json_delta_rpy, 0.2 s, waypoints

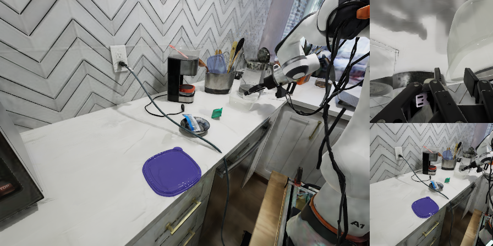R 419 -532 75, 74 3 -68, 12 98 17, 37. Camera 206 432 408, 48 -70 -53, -80 -59 6

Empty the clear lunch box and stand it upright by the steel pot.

{"arm": {"position": {"x": -15.3, "y": 9.8, "z": 49.8}, "rotation": {"roll": -1.5, "pitch": 3.2, "yaw": 6.3}, "grip": 0.62}}
